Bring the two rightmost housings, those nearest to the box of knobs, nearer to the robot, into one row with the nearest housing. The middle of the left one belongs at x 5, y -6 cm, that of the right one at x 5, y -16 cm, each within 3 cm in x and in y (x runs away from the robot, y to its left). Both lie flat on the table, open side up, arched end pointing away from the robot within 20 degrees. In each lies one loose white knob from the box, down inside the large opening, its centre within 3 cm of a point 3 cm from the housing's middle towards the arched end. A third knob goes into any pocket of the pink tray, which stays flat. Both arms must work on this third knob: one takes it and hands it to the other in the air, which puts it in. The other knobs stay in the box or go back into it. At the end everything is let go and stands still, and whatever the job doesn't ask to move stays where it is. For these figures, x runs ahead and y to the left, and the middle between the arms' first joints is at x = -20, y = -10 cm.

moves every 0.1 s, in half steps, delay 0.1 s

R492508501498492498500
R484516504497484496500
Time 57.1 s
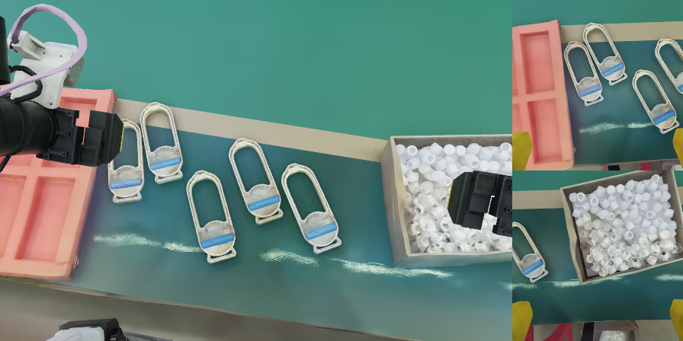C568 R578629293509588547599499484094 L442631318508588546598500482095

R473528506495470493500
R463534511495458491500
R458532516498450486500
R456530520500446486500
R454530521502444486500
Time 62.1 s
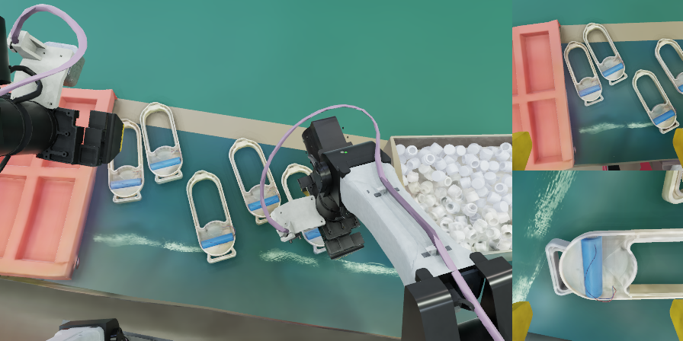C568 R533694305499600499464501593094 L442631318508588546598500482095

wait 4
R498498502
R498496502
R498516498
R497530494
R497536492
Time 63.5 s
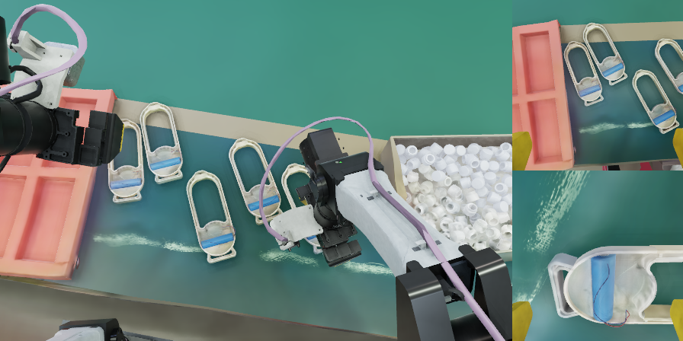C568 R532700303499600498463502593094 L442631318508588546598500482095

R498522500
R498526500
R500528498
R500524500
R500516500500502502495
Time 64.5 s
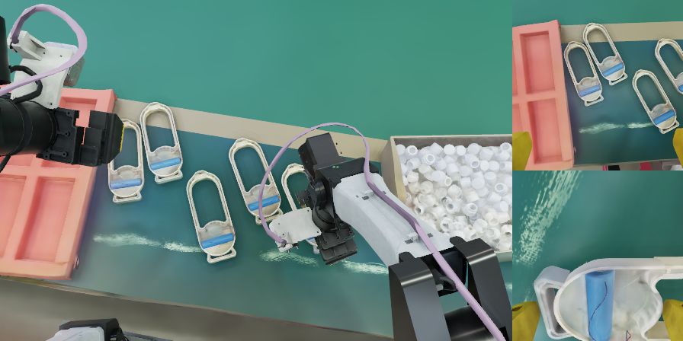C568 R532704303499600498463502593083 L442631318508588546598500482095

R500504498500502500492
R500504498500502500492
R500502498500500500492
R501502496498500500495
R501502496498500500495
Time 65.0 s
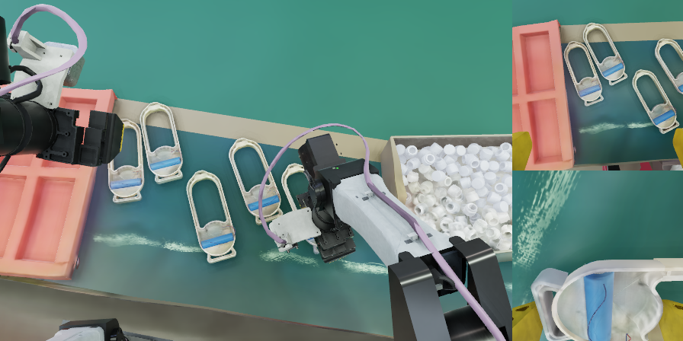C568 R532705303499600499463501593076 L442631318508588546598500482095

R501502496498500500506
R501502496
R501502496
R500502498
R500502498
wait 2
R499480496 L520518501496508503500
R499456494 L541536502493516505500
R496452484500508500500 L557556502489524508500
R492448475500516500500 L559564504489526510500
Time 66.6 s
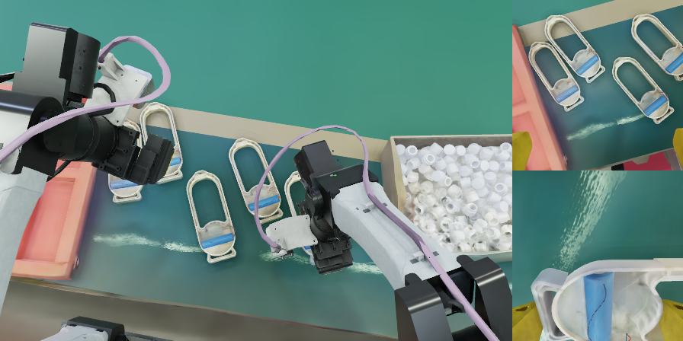C568 R531701296499600495474505597076 L458643318512592537592504460095

R485470482510524501500 L542554508491518509500
R488470486510526501500 L540552508491518509500
R488472484510530501500 L544554510493520511500
R484474474510532501500 L556566508490526514500
R486474484512524502500 L541554504491520509500
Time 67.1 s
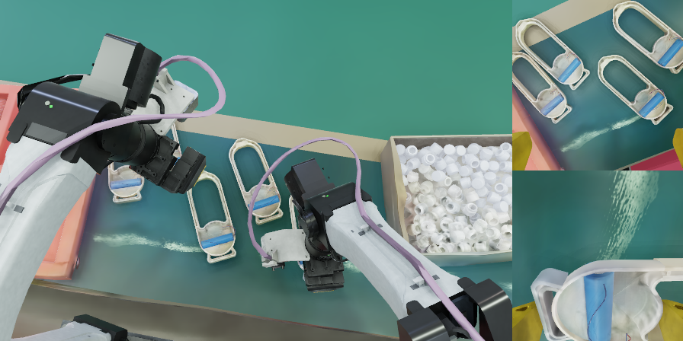C568 R529701288500600494490506599076 L469653318512595530585506447095

R487476494512524502500 L537554507491520509500
R488480500512524502500 L541554506492522511500
R486482498512524502500 L555566504490528514500
R486480504512518502500 L542558500490522512500
R487484510513512504500 L538558501490522512500
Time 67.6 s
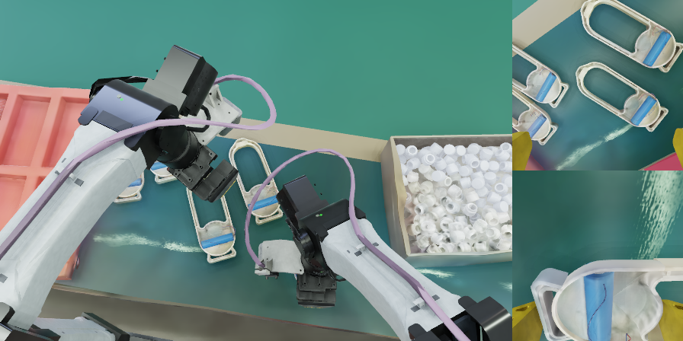C568 R527701282501600493504507600076 L480663319511597522575506434095

R490490514513506504500 L543556502490524512500
R490498512513502504500 L553568503488530512500
R488492516513500504500 L543552502491524509500
R488496518513500504500 L541548504493524509500
R490504518510498503500 L545548504493526509500
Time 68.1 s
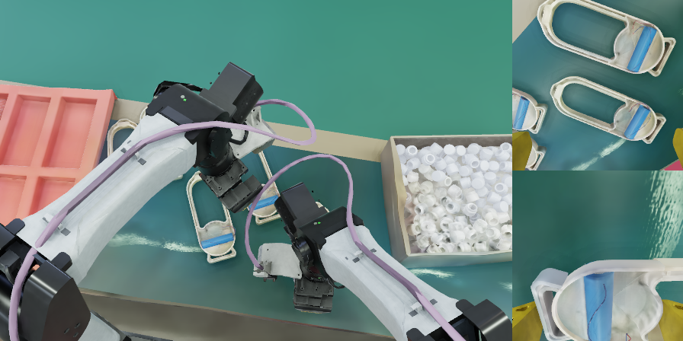C568 R527703281501600494509506599076 L489675318508599513563506423095

R492510517510498503500 L547556505491530509500
R492508517510498503500 L545562502488532512500
R492506517508496503500 L535554501489530510500
R492502517508496503500 L527540502491528509500
R492500517508496503500 L520532501493524507500
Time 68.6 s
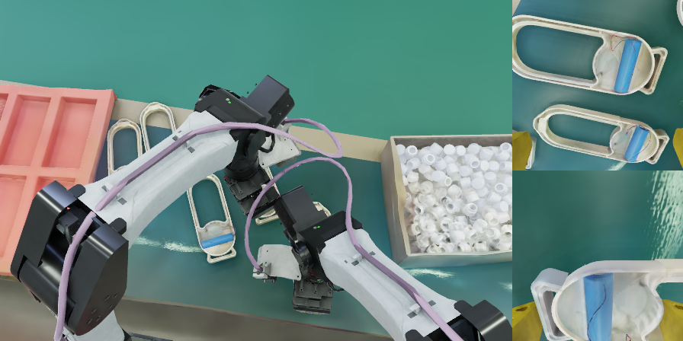C568 R527704281500600496510504599076 L497685319504600506549504413095

R492500517507496503500 L514524500493518505500
R492500517507498503518 L510524497493516507500
R492498517507496503518 L505522495493514507500
R492496517508496503511 L505522493493514507500
R492490517508498503500 L505524493493514507500
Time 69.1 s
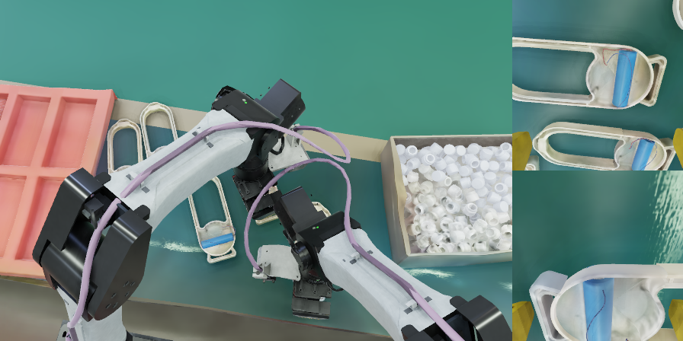C568 R527705281500600496509504599093 L500689319502600504541503409095

R496490513506498501500 L505524495493514507500
R497490508 L506524497493514507500
R499490506 L502518498493510505500
R499492506 L499512496495508505500
R499492506 L497508494495506505500
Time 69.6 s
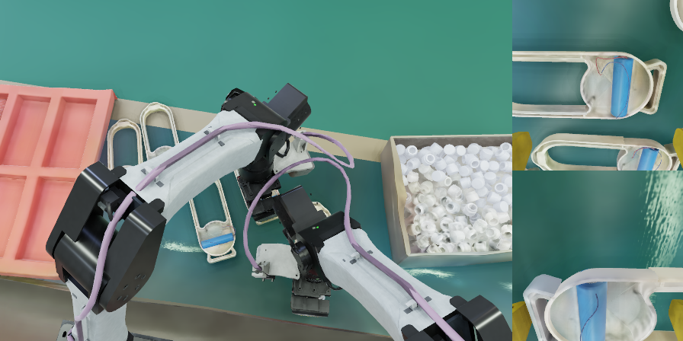C568 R526705282499600497508503600093 L502692319501600502536502407095

R499492506 L497508494494504503500
R499494506 L497508494494504503500
R499496504 L497508494495502505500
L497506494494502503500
L495506493
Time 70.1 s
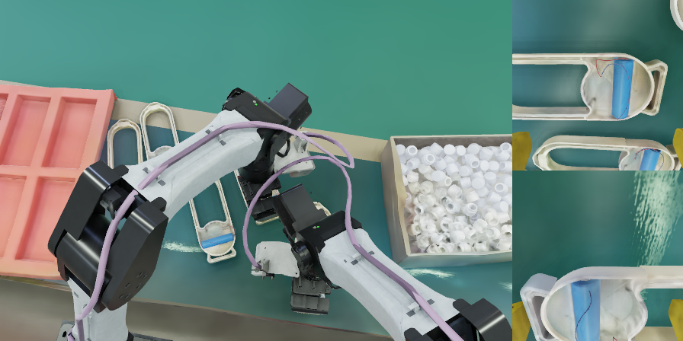C568 R526704283499600499508501600093 L502693319500600502534502406095

L495502493
L497500492
L497500494
hold
hold
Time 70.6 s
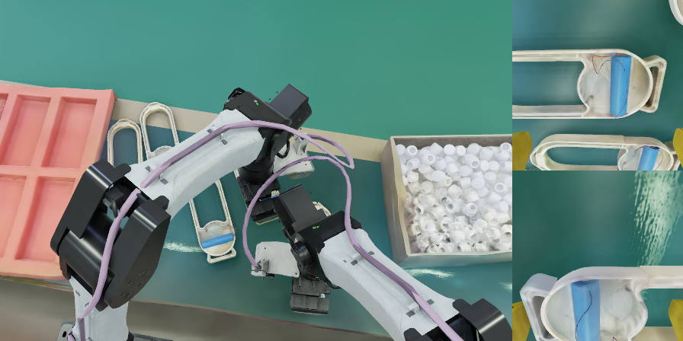C568 R526704283499600499508501600093 L501693319499600500534500406095

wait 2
R502470498
R501440494
R501442494
R522442487498508500500
R545450477494518499500
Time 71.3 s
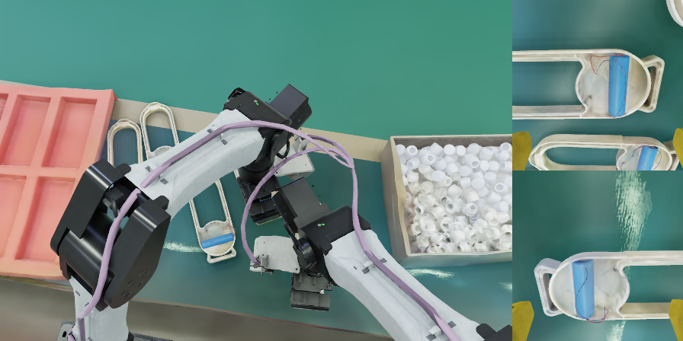C568 R525696284497600503508497600093 L501693318499600500534500406095

R561442473492524499500
R550454481494522499500
R549454489494522501500 L507510495502502500500
R555458492492524501500 L515522490
R568450496492530503500 L520532487
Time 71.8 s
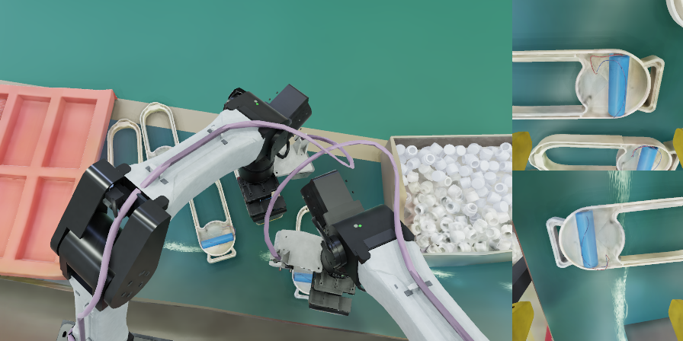C568 R534685282497600503520497598093 L502693318500600500533500406095

R548460495494522503500 L514530488
R544472510495518505495 L511532492500500502500
R548486523493518505495 L507534495
R561488542495522507492 L507538495
R545496534495516505492 L503532495
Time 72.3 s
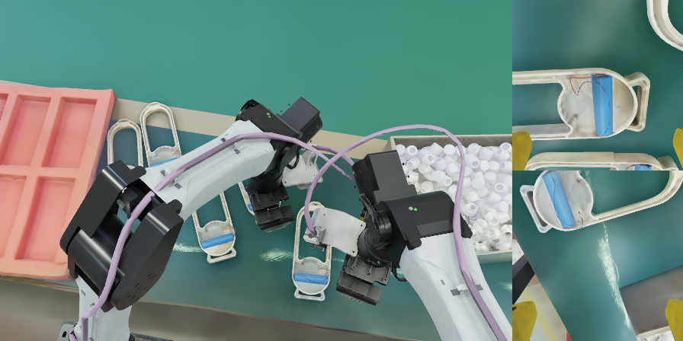C568 R546677286497600505537496593087 L505698316500600500530500405095

R540502537495514507492 L502530498
R540506543495514507492 L502530500
R551506557495518509492 L500532500
R541508547495514507492 L498530500
R537508549497516508492 L498530498
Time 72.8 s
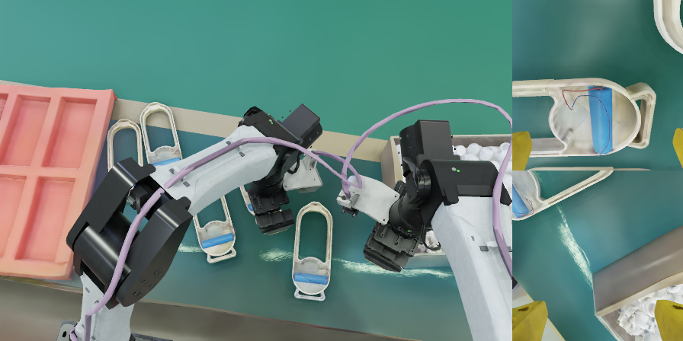C568 R558675297496600506550497586071 L506702315499600500530500405095

R538510553497518508492 L498530500
R550510564497524510492 L498534500
R539512549497520508492 L498530500
R535516548497522508492 L498522498502498502495
R536516553497526510492 L498514498502498500495
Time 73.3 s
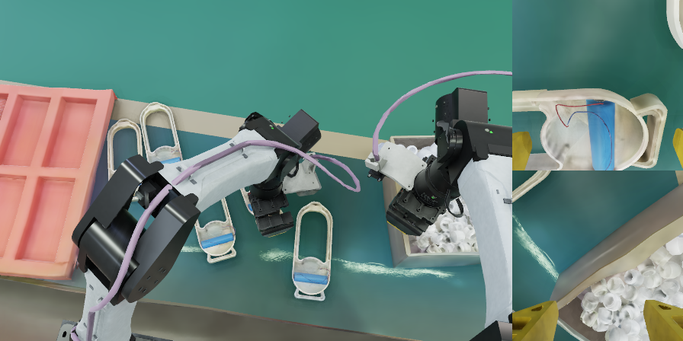C568 R565674307496600508559496581057 L506706315499600500530500405094

R546516568497532510492 L498510498502498500492
R540520553497528508492 L496508501500498502492
R535522548495528511492 L496508501500498502492
R536520551495530511492 L496506501500498502492
R546520568498536512492 L496506499500498502492
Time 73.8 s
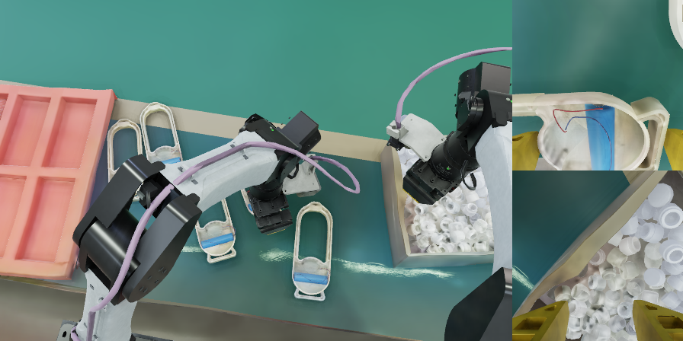C568 R573674319495599510570496571042 L506706315500600500531500405080

R538524551497530510492 L496506499500498502492
R537526545495530511494 L496504499500498502492
R537524549496530513500 L496504499500498502495
R530522542495526511500 L495480495500498502495
R519528518493518509500 L497456490500500502506
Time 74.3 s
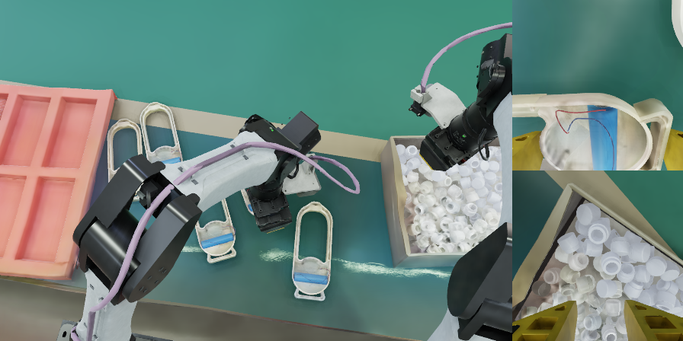C568 R582674332495599514581496558032 L506707316500600501531501405076

R503528493491510509500 L494450460500510500500
R499526492491506509500 L494448430500522500500
R499524496493506509500 L497448434502522498500
R500524498495506507500 L501452433503526495500
R502522500495504507500 L503460435505528493500
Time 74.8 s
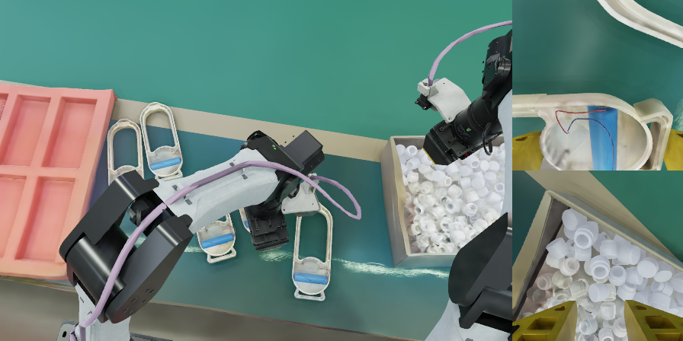C568 R583675333493599513584499554032 L505704305497600499524499403076

R502516500 L499468437503528493500
R502510500 L504470441505528493500
L513472450507528491500
L512476456507524489500
L512476470507520489500
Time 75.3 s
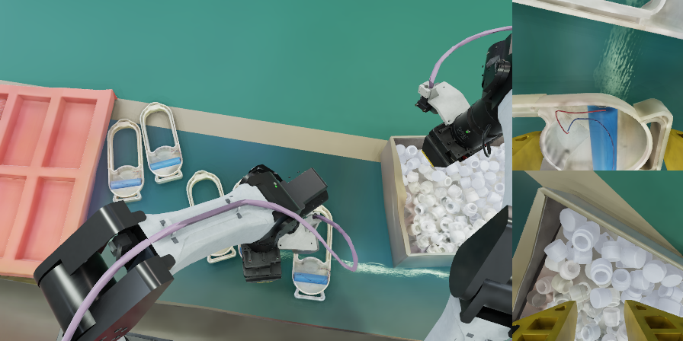C568 R583678332491599511585502553032 L503703291495600498509498400076

L512482486507514489500
L514490496507510489500
L514494498507508489500
L514488500507506489500
L517486506507506489500
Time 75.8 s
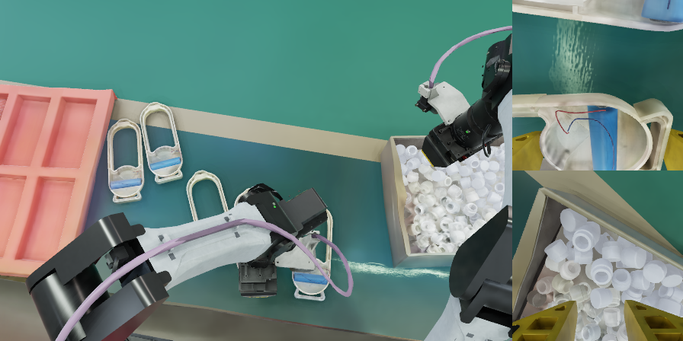C568 R583678332491599511585502553032 L502706286495600498503499400076

L517490506505506489500
L519496505505504489500
L517500506503504490500
L517502504501504492500
L518500501501506490500
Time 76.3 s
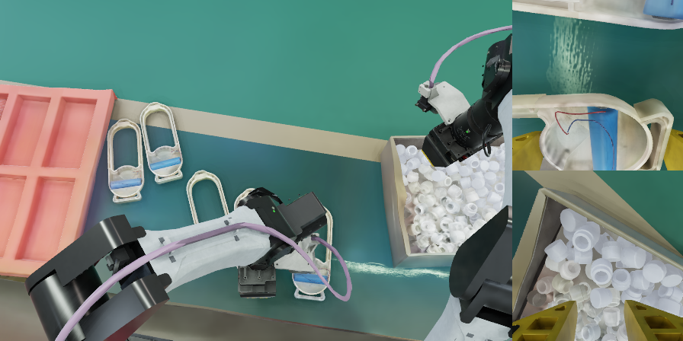C568 R583677332491599511585502553032 L502706286495600500503500400076

L518498501501506490500
L519498503501506490518
L519498503501504490518
L519496503501506492511
L512494500499506494500
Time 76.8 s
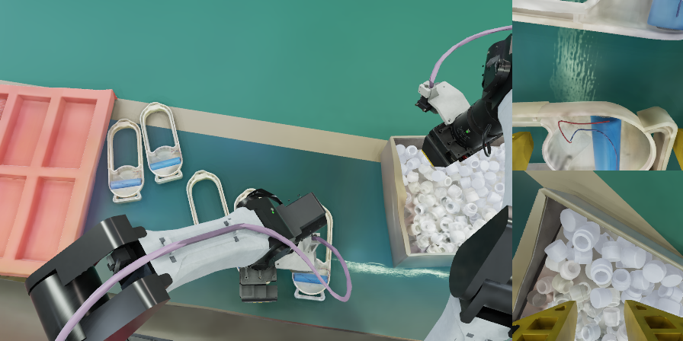C568 R583677332491599511585502553032 L503707286497600501503502400093

L508494499497504496500
L506494499
L506494501
L504494501
L505494503
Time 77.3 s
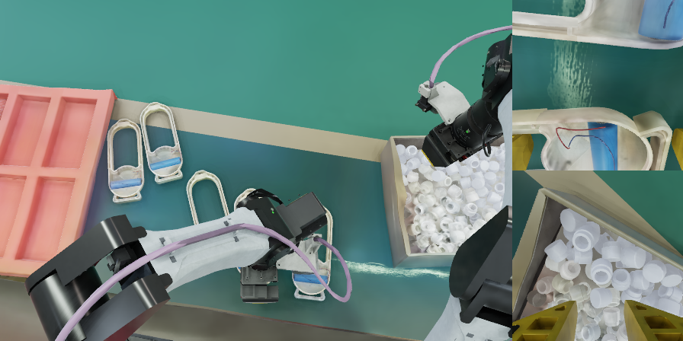C568 R583677332491599511585502553032 L504707286499600500501500400093

L503494504
L502494502
hold
hold
hold
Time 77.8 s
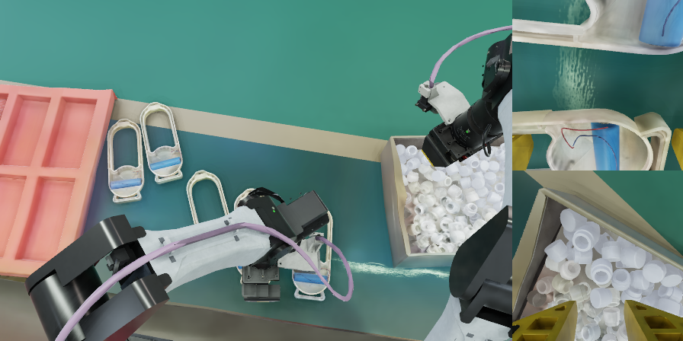C568 R583677332491599511585502553032 L504707286500600500500500400093

hold
hold
hold
R500522502 L500470500
R499542504502502498500 L500440498
R499542504 L500444498
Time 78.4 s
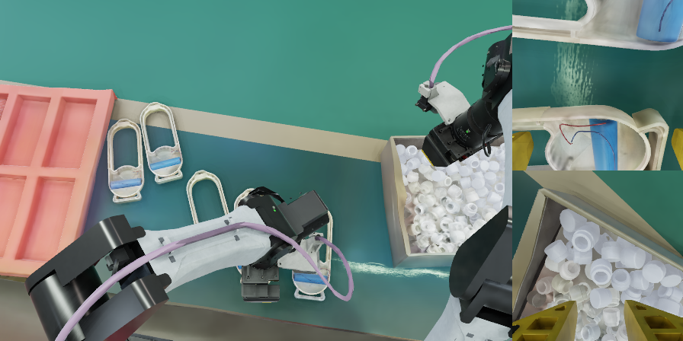C568 R583678333491599511585502553032 L504705286498600500500500400093

R500540502 L498434502503500492500
R503526508 L490436503502500488500
R503526506 L491436505502500486500
R502528502 L495440509502500486500
R500524500 L497454510500502488500
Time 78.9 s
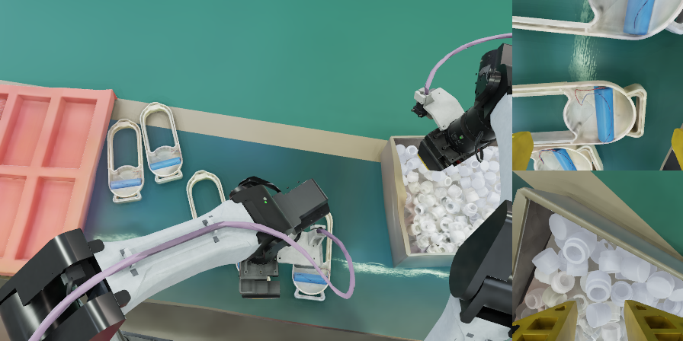C568 R583683333491599512585501553032 L504694287504600501500501400093

R500524500 L499464508500502488500
R500526498 L497470508500502488500
R500526498 L499470508502502488500
R497528496 L501468510502502486500
R498528498 L501470510502502486500
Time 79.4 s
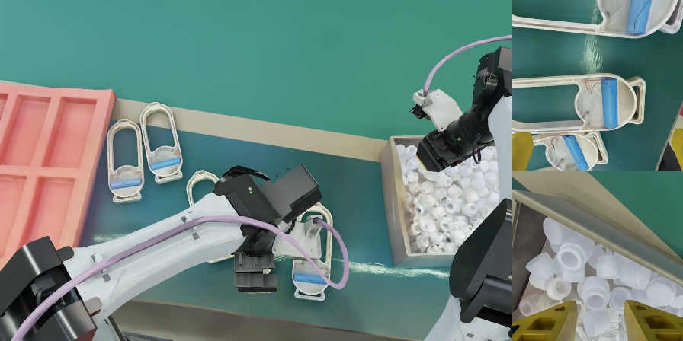C568 R583685334492599513585500552032 L504688288510600501500501400093

R498528498 L504470512502502486500
R498530498 L504470512504502485500
R497528496 L505474509504502487500
R497528494 L505480507503502492500
R497526494494500501495 L505486505503500493500
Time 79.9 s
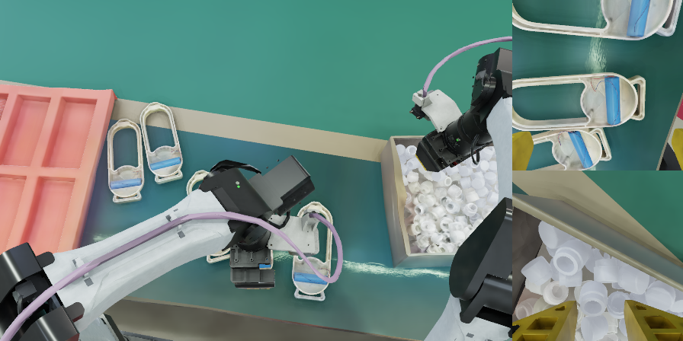C568 R584686334492599514585500552032 L504686289514599501500501400093

R497524494494500501495 L503488506503500493500
R497524494494500501494 L503490506503500493500
R497522494496500501494 L503490506503500493500
R497522494496500501494 L503490504
R502520498496500499494 L503494504
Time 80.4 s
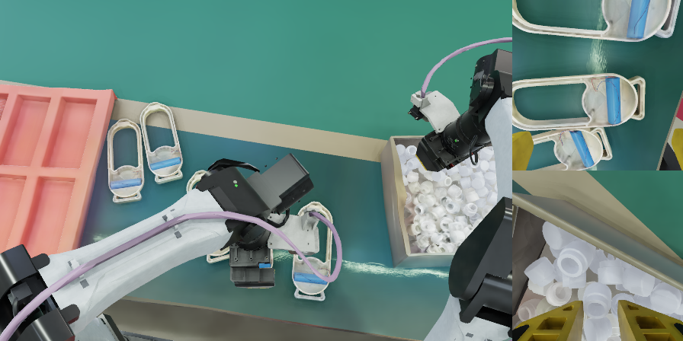C568 R583687334491599513585501552022 L504684290516599501500501400093

R502508500498502500494
R500506500498500500494
R500506500498500500495
R500504500498500500495
R500504500498500500507
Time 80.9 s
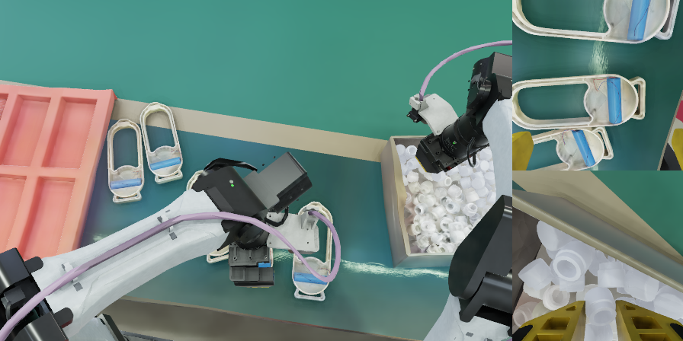C568 R583688334492599512585501552020 L504684290517599502500502400093

R500504500
R500504500 L498504498
R500504500 L498504498
R500504500 L498504498
R500504500 L498502498
R500504500
R500504500
R500504500
R500504500
R500504500
R500504500
R500504500
R500474498 L499496506499500494495
R501444494 L500492514500500486495
